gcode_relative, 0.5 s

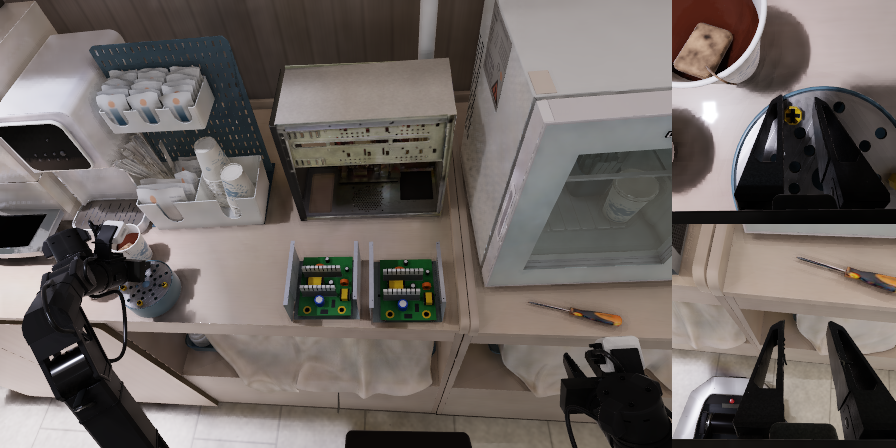R 211 -273 158, 82 4 -58, 5 -100 1, 27. L 452 544 62, 64 -6 -77, -11 -99 -1, 17. Camera 0 6 845, 56 12 -82, 4 -99 -12

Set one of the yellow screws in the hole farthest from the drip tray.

T1 G91 G1 X0.0 Y0.0 Z0.0 A0.0 B0.0 C0.0 S28.7
T2 G91 G1 X0.5 Y0.0 Z-1.4 A0.1 B0.2 C0.0 S0.4
